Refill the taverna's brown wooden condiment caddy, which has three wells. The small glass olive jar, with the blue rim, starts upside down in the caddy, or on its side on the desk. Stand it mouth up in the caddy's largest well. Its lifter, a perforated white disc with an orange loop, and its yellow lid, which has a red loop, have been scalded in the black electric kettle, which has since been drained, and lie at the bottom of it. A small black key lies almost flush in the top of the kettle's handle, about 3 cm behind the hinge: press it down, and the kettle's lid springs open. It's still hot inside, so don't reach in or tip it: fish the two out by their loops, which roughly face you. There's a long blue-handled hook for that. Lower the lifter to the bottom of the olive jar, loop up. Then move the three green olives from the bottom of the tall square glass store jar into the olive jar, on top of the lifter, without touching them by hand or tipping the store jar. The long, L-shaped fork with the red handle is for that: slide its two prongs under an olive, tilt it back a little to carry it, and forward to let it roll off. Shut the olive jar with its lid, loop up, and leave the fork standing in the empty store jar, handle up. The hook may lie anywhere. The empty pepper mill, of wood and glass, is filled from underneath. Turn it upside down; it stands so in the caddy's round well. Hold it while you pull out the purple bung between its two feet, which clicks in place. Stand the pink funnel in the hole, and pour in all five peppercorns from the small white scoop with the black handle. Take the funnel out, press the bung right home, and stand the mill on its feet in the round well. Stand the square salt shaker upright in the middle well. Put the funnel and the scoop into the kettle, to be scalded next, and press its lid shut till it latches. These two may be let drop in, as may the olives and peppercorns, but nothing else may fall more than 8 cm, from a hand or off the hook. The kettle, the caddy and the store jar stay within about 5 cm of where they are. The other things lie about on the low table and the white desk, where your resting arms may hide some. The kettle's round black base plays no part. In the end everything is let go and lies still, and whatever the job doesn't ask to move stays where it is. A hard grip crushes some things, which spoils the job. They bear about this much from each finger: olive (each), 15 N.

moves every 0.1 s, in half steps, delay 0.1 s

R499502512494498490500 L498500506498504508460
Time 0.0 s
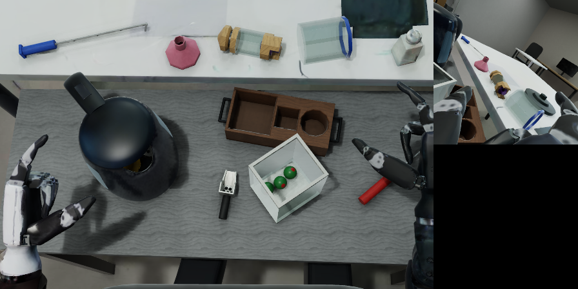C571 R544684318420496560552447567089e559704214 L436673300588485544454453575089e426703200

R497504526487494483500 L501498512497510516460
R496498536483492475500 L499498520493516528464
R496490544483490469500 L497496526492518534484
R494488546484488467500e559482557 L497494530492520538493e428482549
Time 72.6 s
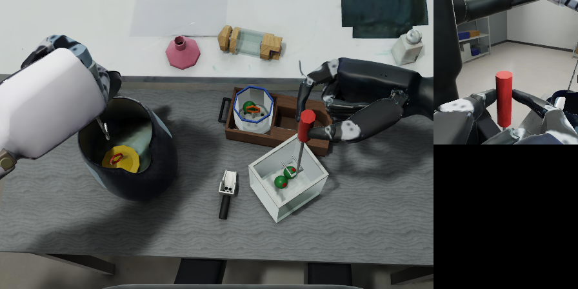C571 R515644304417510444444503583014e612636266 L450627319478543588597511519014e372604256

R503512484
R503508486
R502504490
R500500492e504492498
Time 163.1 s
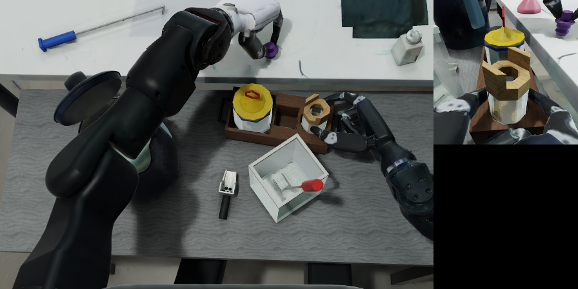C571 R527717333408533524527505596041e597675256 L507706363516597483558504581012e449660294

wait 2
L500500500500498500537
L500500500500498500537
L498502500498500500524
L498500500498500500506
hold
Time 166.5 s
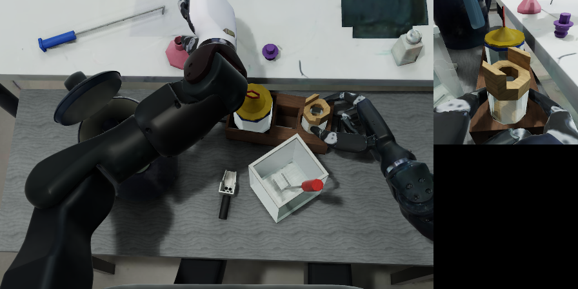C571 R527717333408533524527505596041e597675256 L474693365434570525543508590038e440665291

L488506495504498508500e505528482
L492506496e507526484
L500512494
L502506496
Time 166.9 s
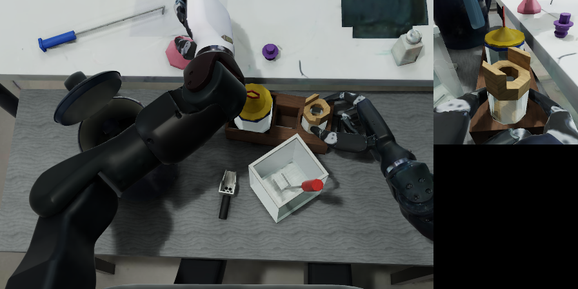C571 R527717333408533524527505596041e597675256 L472693365430566526542508591038e440669289

hold
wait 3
L496518500
L492532500
L490536500
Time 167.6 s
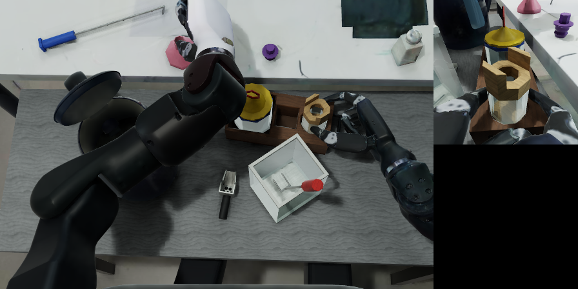C571 R527717333408533524527505596042e597675256 L472695364431567527543508590038e441670288

L492524500e509526482
L492518502e511526481
L496522498
L492524500
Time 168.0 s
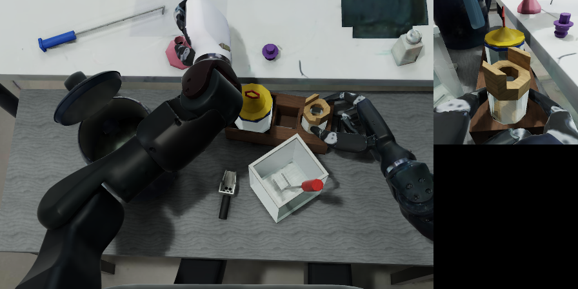C571 R527717333408533524527505596042e597675256 L471699365430567527543508590038e441674285

L492518502
L492516502
L492514502e507516488
L494514502e509518486
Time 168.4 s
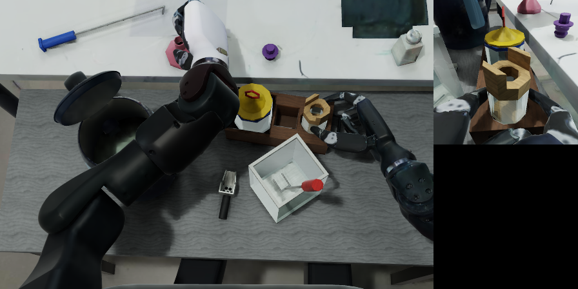C571 R527717333408533524527505596042e597675256 L469702365430566527543508590038e441675284

L498514498
L500508498
hold
hold
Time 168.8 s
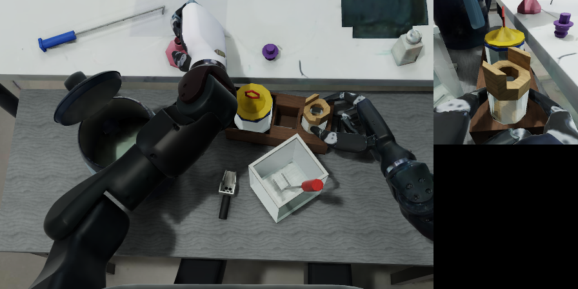C571 R527717333408533524527505596042e597675256 L469704365430567526542508590038e442677283

hold
L496498502500500500460
L496498502500500500460
L496498502500500500485
L498498500500500500486
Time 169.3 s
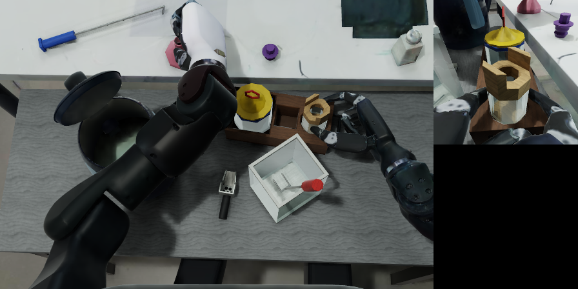C571 R527717333408533524527505596042e597675256 L469704365430567527542508590019e442677283

L498498500500500500486
L498498500500500500486
hold
R500500498500500500540 L498470500
R500500498500500500540 L500440500
R500500500500500500531 L498430502
R496488504504500504508 L508424494509506488490
R496486504 L515428477513510475490
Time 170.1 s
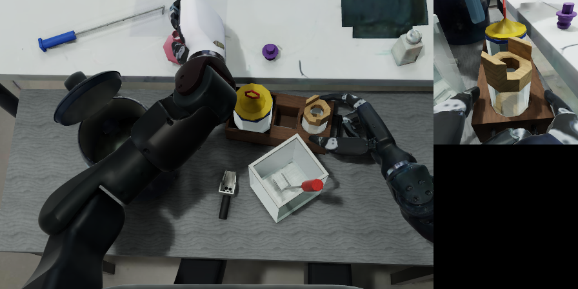C571 R528719332409534523527507596072e597675255 L470696364432568527543508590019e441675284

R496488502 L509448480513508479490
R516470497 L507464472513506477490e483530473
R536448492 L514466463515510469490e484540463
R546430490500498504500 L520466459516512465490
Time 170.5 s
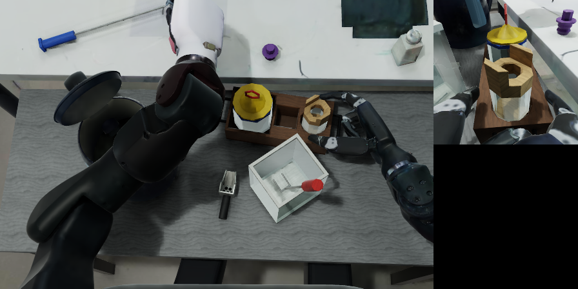C571 R528716331408533523526507596072e598674255 L473685360445575538549492587019e437677282

R546424490498496504500 L520470459516512467490
R530442493 L509482472511506477490
R504438494501490512500 L509486476511506477490
R484430491497486522500 L513484475513508473490
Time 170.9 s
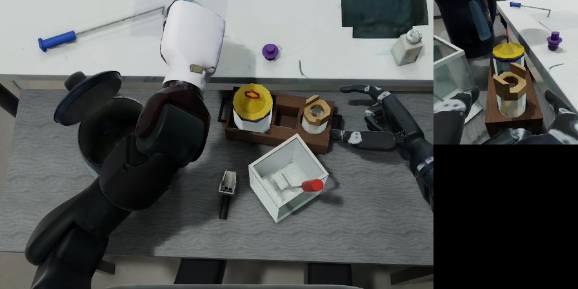C571 R535705330407530521525510596072e607666253 L477679354463579549552474581019e434684275

R480434491497486520500 L511488475511506475490e506536460
R478430495499486520500 L509492476511504477490e512540453
R474424493497484524500e506488504 L515492473515506473490
R476432493499486522500e504492502 L517496475513506475490
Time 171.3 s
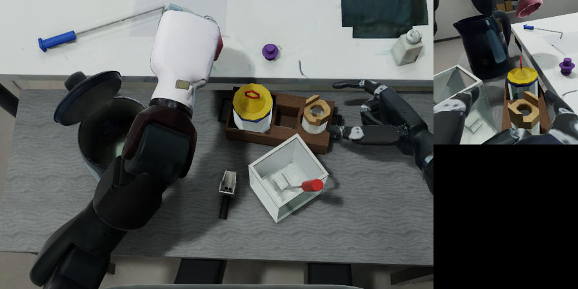C571 R531694328402516512514517598072e609663253 L479676350478579558550459576019e434689269

R478434493497486522500 L513500477511504475490
R473430489495484524500 L515498477513506471490
R476436491497486520500 L515498477511506475490e531536444
R478436493499486518500 L513502475513504473490e541540432
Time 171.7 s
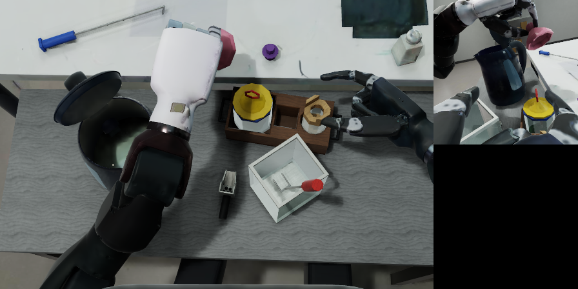C571 R527683326400500503503522597072e609662254 L482674346494575566546443569019e435695261

R475434489497484520500 L521502471516504467490
R482452493499490514500 L521508469516506463490
R492476496502496504500 L521510469516506463490
R496492496 L517512471516506465490e548526424
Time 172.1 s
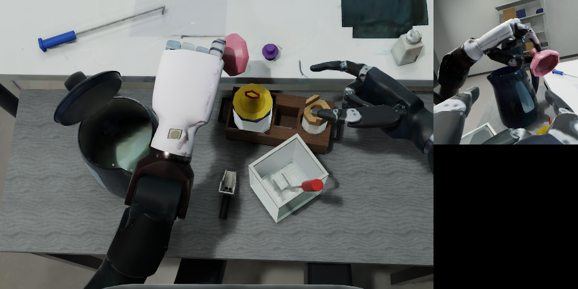C571 R524674326401489497494524597072e609660256 L487672341513564576535426557019e442701249

R496494496 L521514471516506465490e557522425
R498494496 L523516471514506461490
R498494498 L521516473514508463490
R498496498 L521516475516508465490
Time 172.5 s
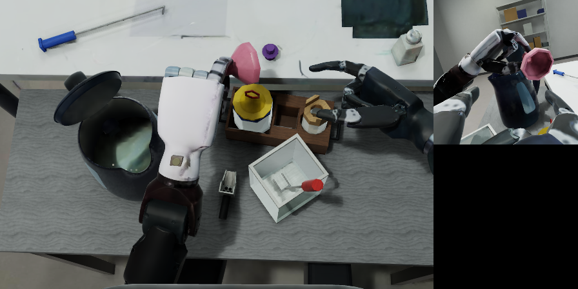C571 R524673325401489496493524597072e609660256 L491672336532547582517412544019e449705237

L523516475516508467490
L529518473516510467490
L529516475516512467490
L521514485507508480490
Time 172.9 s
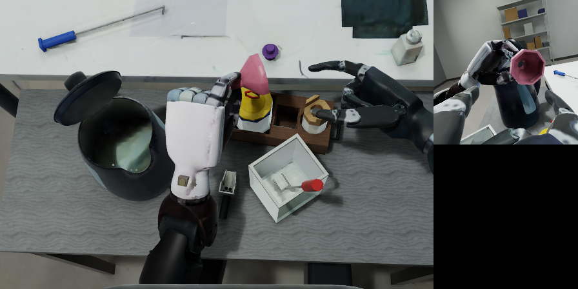C571 R524673325401489496493524597072e609660256 L495673331546525585497405530019e453706232

L519512487505506484490
L517504483511506481490
L519508485509508482490e500498508
L516510489505506488490e495498512
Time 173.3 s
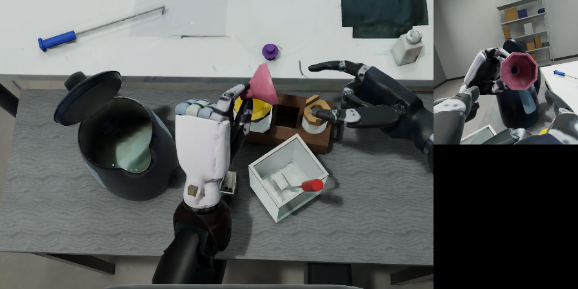C571 R524673325401489496493524597072e609660256 L498674328552513584484404524019e456705231

L518504491508506490490
L514502491509504488490
L514504491507504488490
L516502491507506488490
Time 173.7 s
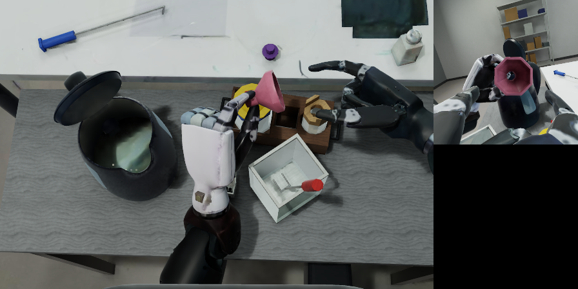C571 R524673325401489496493524597072e609660256 L500676326555504583477405520019e456705232

L512498495504504492490
L508498500
L504496500
L504496500
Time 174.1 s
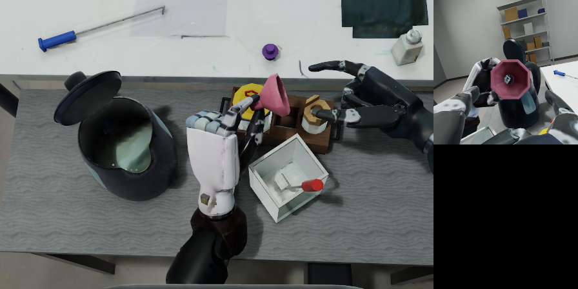C571 R524673325401489496493524597073e609660256 L501677325557500582473405519019e457705233

L504498500
hold
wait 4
R482502501496500502500
R464504500490500502500
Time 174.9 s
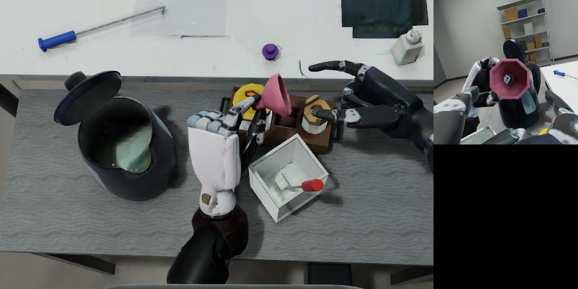C571 R524673325401489496494524597073e609660256 L502676325557500582473405519019e458705233

R456500496492498502500
R452496492496496504500
R460498494
R474500495
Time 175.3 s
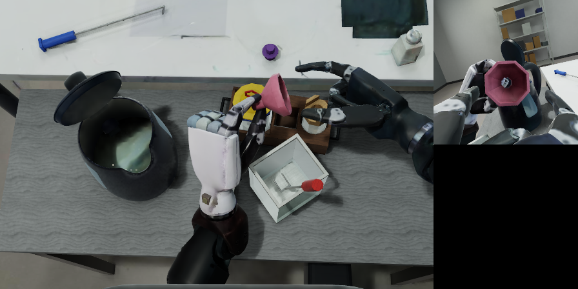C571 R518673325401489497494527596073e607661259 L502676325557500582473405518019e458705233

R478500495
R480500497
R476500497
R476500497
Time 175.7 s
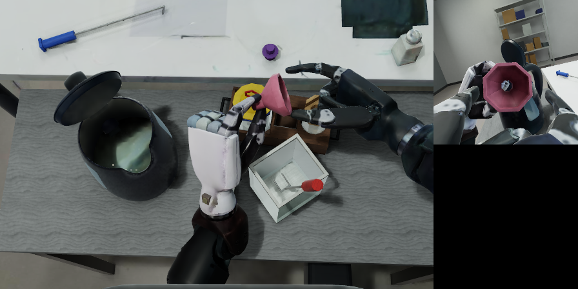C571 R515673325401488497494528596073e605662260 L502676325557500582473405518019e458705233

R476500495
R478500495
R484500497
R490500498
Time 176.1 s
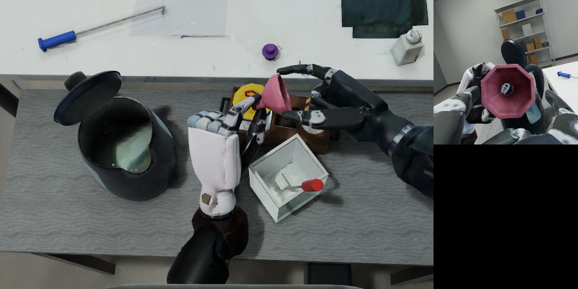C571 R512673325401488497494528596073e603663261 L502676325557500582473405518019e458705233

R494500498
R496502498
R496502498
R496502498
hold
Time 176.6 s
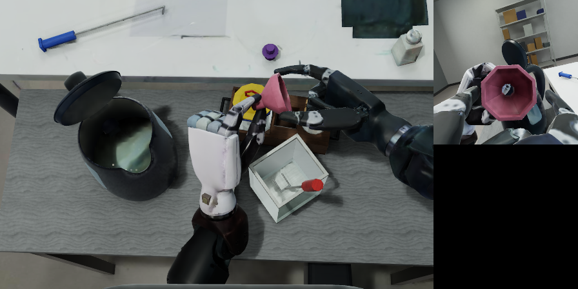C571 R511673325401488496493528596073e602663261 L502676325557500582473405519019e458705233

hold
hold
hold
R500498500498500500460
R500498500498500500460
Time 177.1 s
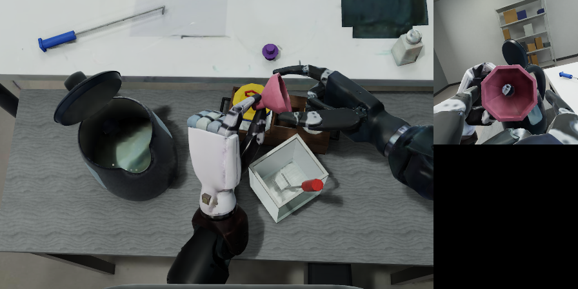C571 R511673325401488496493528596065e602664261 L502676325557500582473405519019e458705233

R500498500500500500460
R500498500500500500460
R500498500500500500460
R500498500500500500460
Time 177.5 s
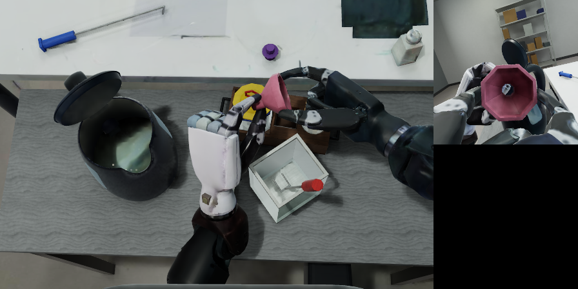C571 R511673325401488496493528596056e602663261 L502676325557500582473406519019e458705233

L500500500500500502530
L498500500500500502530
L498500500502500500520
L500500500500500500506
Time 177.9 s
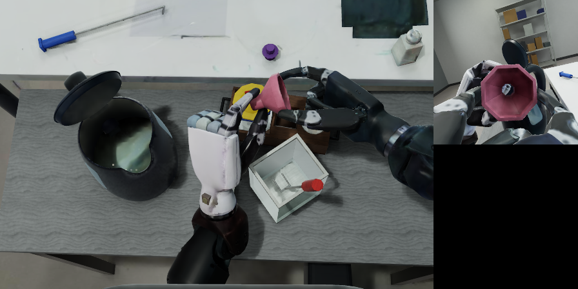C571 R511673324401488496493528596056e602663261 L502676325557500582473406518037e458705233

hold
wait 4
L477504481
L454508462
L458512464
